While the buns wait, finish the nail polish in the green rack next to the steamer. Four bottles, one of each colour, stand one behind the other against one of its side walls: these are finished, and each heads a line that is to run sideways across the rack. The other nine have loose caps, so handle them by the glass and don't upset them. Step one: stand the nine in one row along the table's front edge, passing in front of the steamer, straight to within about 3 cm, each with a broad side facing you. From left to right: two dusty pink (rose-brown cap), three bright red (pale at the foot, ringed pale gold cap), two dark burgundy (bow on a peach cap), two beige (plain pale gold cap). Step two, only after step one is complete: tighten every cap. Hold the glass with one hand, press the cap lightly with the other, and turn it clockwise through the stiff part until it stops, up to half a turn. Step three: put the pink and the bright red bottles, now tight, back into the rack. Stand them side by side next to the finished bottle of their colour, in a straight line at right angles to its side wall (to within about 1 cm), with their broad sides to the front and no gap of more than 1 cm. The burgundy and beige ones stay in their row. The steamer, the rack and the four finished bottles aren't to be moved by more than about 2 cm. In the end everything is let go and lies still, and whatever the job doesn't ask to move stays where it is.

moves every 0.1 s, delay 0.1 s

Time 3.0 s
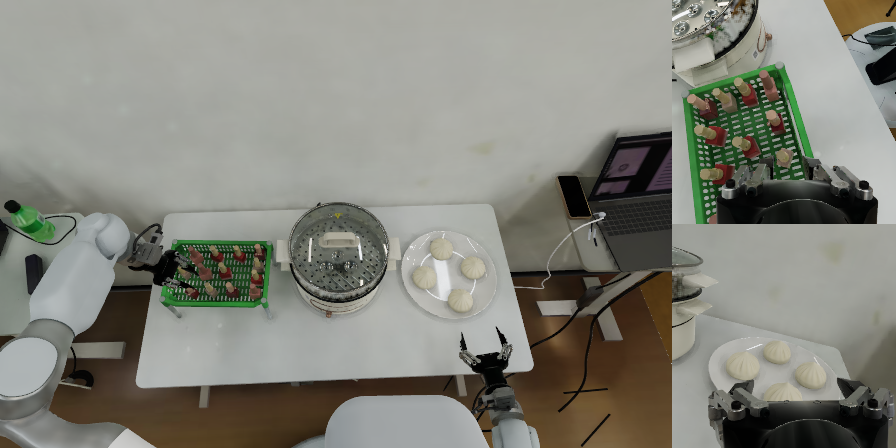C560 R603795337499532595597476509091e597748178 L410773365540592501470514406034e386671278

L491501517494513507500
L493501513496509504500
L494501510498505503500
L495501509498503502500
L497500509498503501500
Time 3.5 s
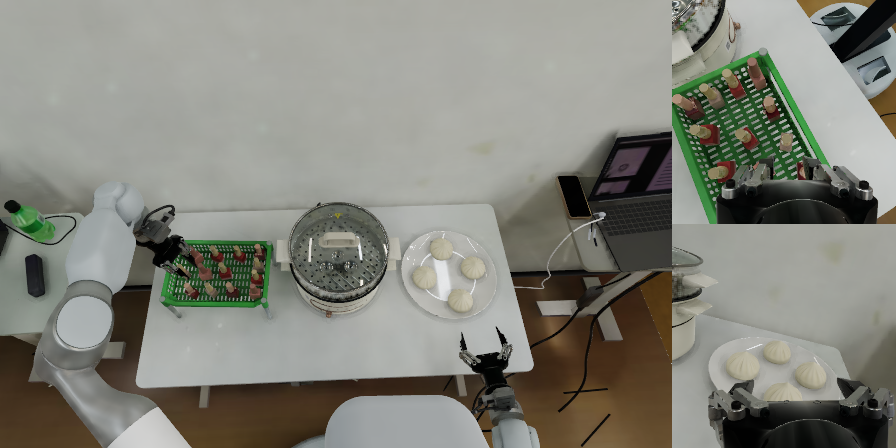C560 R603795337499532595597476509091e597748178 L407773371531594486452503412034e399675295

L496500509499503501500
L496500508499503502500
L497500508499503502500
L496501504499502502500
L497501501
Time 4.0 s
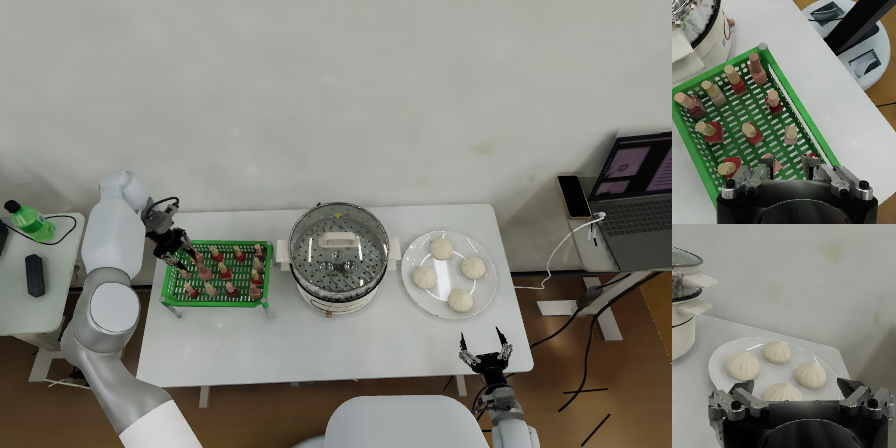C560 R603795337499532595597476509091e597748178 L406773375527595483448500415034e405678301

hold
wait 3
L504511496500500500509
L508521492500499500509
L509527487499499500507
L509526487
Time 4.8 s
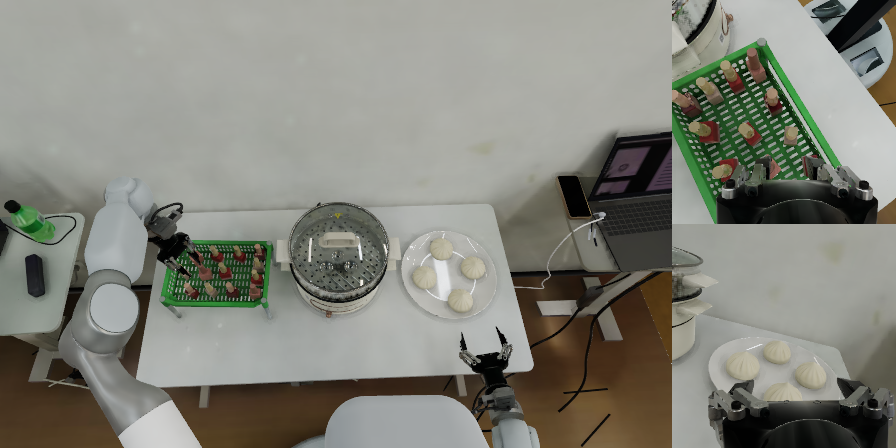C560 R603795337499532595597476509091e597748178 L408779373527595484448500414042e404678301

L509527489
L509528489499499500500
L508527491
L506524493
L504519495
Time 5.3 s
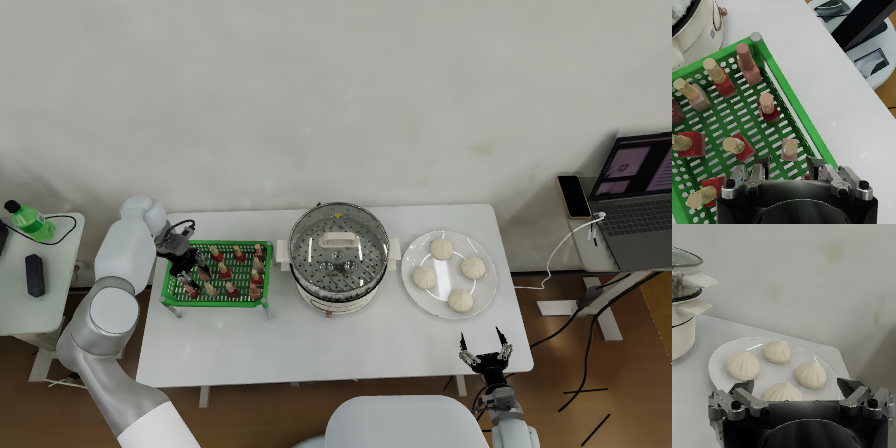C560 R603795337499532595597476509091e597748178 L412792369528595484449500414043e403680300

L502511497e495509498
L502509497e495509497
L505509499
L504510498
L502509498
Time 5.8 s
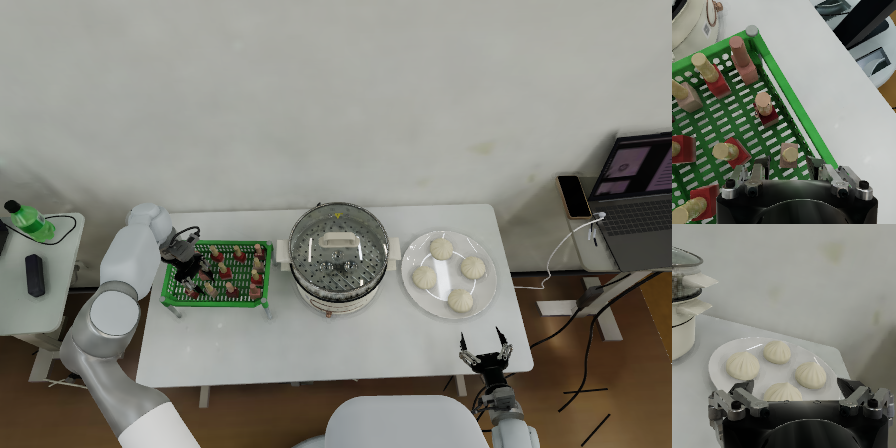C560 R603795337499532595597476509091e597748178 L413797368528595483449500414043e402684300

L502508499
L502508499
L502508499e497507498
L501505499e495507497
L502502499
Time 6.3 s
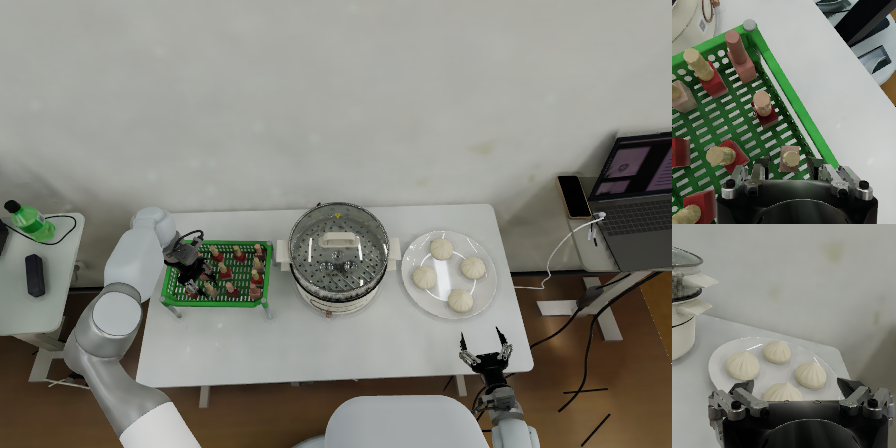C560 R603795337499532595597476509091e597748178 L414801367527595483449499414043e402686300

hold
hold
hold
L499501500500499500472
L499500500500499500472
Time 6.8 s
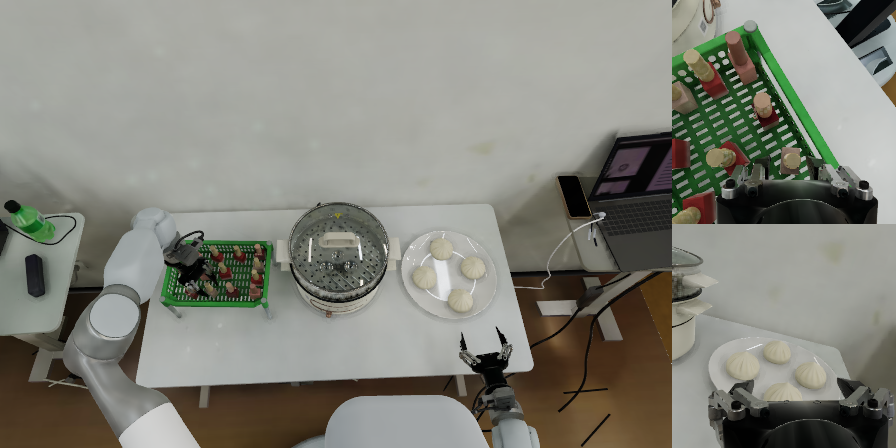C560 R603795337499532595597476509091e597748178 L415801367528595483449500414039e401687300

L500500500500499500480
L500500500500500500495
L501500500500500500495
L501500500500500500495
L500485500500500500505
L500470500
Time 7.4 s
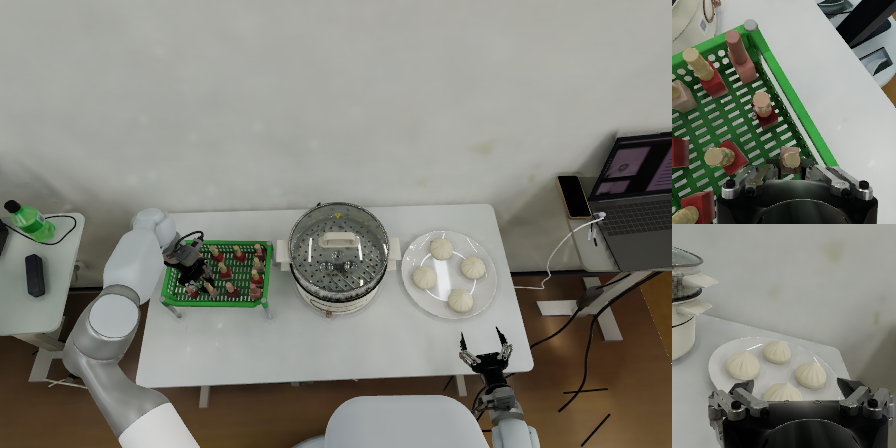C560 R603795337499532595597476509091e597748178 L415801367528595483450499414021e401686299

L500454503
L501448502
L512450500501498499500
L522455497501496499500
L532474493500497500500
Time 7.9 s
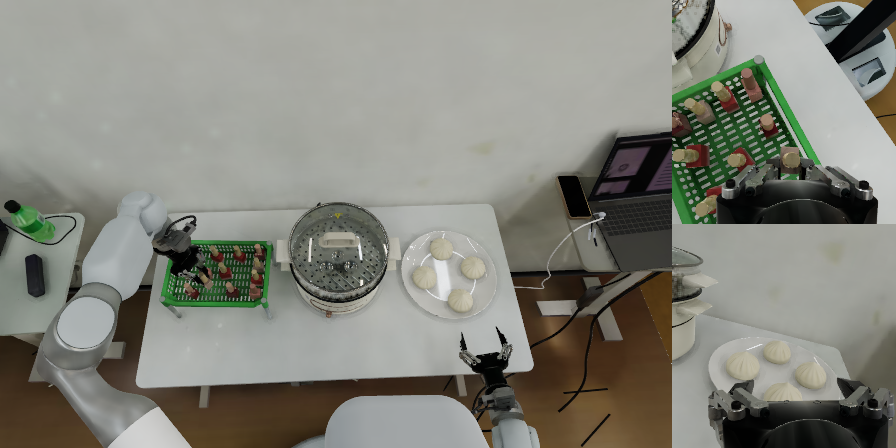C560 R603795337499532595597476509091e597748178 L417780366528595484452499412021e398675294

L536489491501497500500
L535498489500498500500
L534499488500497500500e505484498
L535500490500497500500e507483500
L533500489499498500500
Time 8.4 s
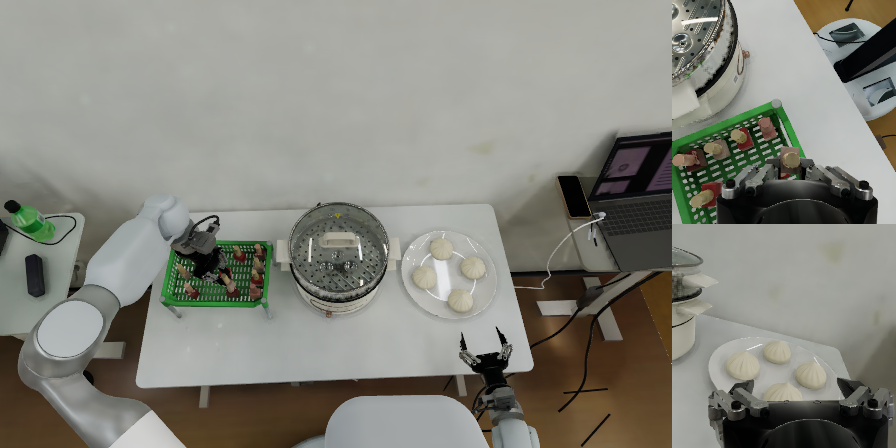C560 R603795337499532595597476509091e597748178 L434775363529595487459500409021e397667291

L533500489500497500500
L535500489500496500500
L535499489500497500500
L535501490500498500500
L537502490500497499500
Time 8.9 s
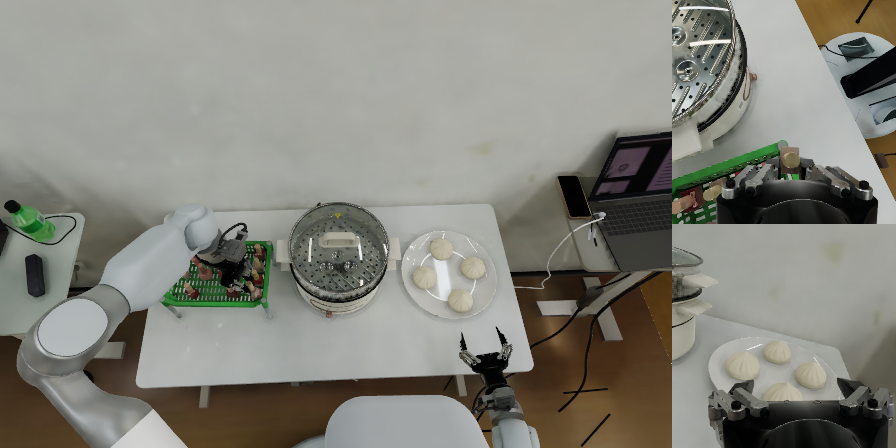C560 R603795337499532595597476509091e597748178 L451776358530595488465499406021e400663291

L536503490500497499500
L534506490500497500500
L534508490500497500500
L533510489499497500500
L532513489499497500500
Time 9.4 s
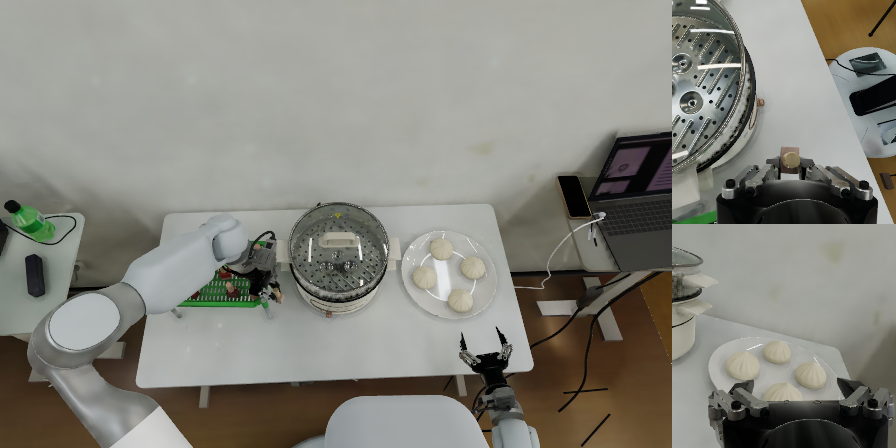C560 R603795337499532595597476509091e597748178 L468779354531595491472500404021e403662294

L533516490500497500500
L531516490500497500500
L531516489499497499500
L532517490499497499500
L531517489500497500500
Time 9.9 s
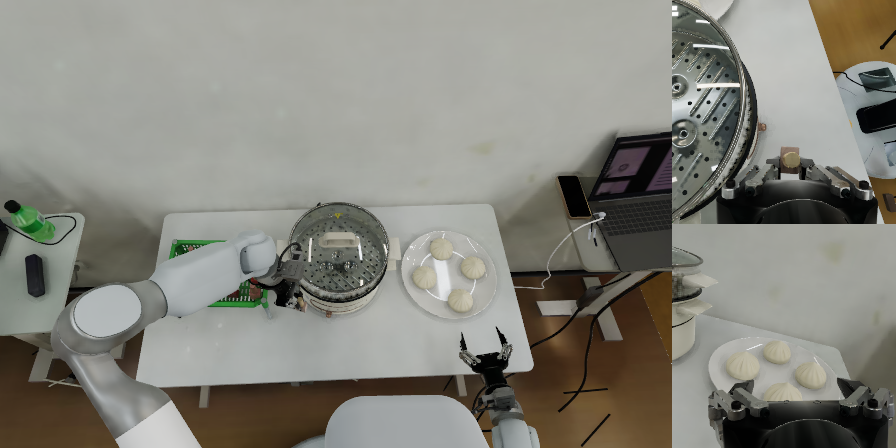C560 R603795337499532595597476509091e597748178 L483787351532595493478500402021e409665300

L531517489500497500500
L532517489499497500500
L531516490499497500500
L531516490500497500500
L532517490500496500500
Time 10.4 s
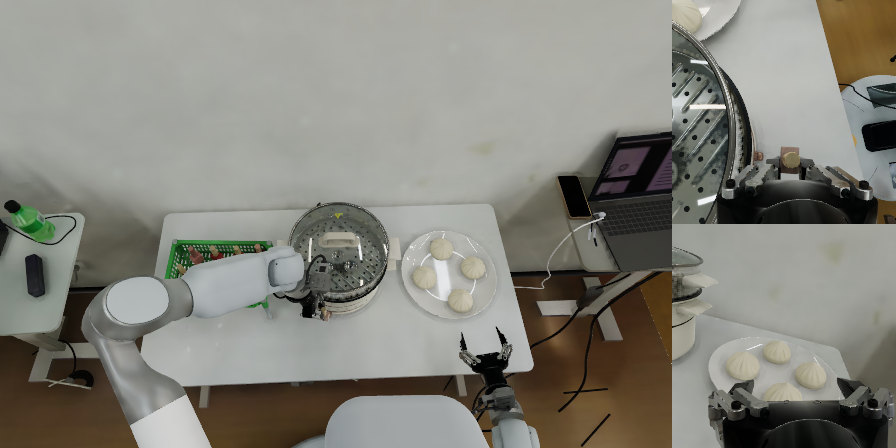C560 R603795337499532595597476509091e597748178 L498795347532595495485500401021e416670307

L531517489499497499500
L531516489499497499500
L531517491500496500500e526507512
L531516491500497500500e529505512
L528517492500497501500
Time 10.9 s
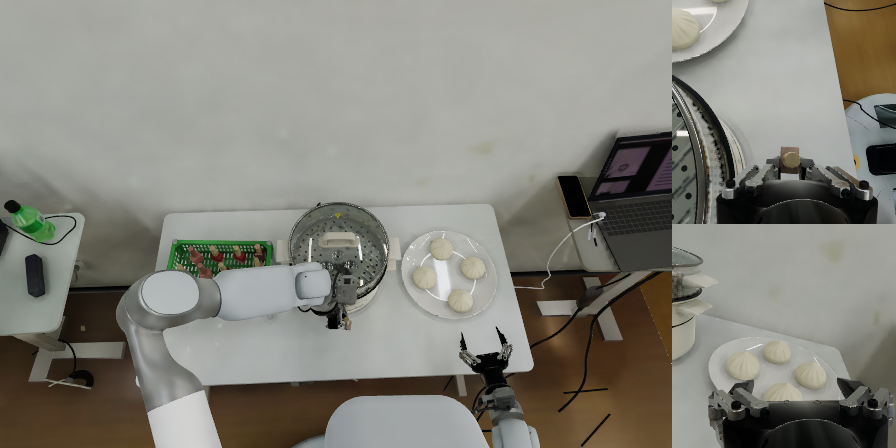C560 R603795337499532595597476509091e597748178 L515803343533594497492500400021e426677313

L528518492500496500500
L531516490499497499500
L531516491499496500500e527513508
L532517493500496500500e530513508
L529517492500497500500
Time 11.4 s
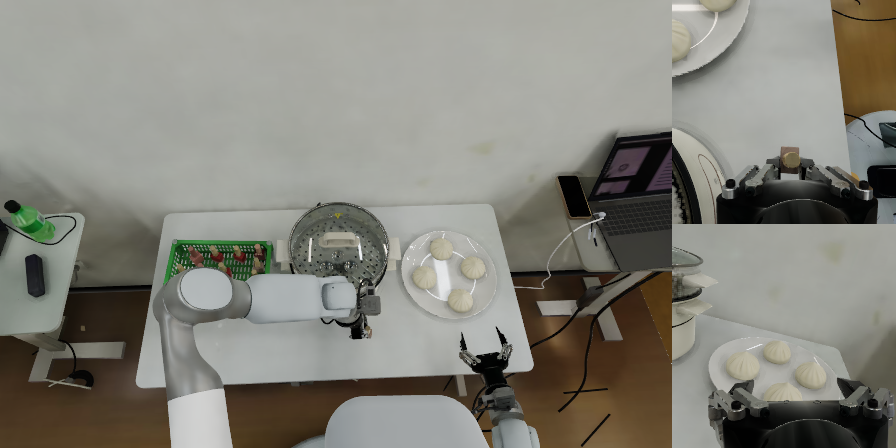C560 R603795337499532595597476509091e597748178 L530811339533594499499500400021e438684317

L527519492500496500500
L528520493500496500500
L526520492
L516513496500498500500
L508513499
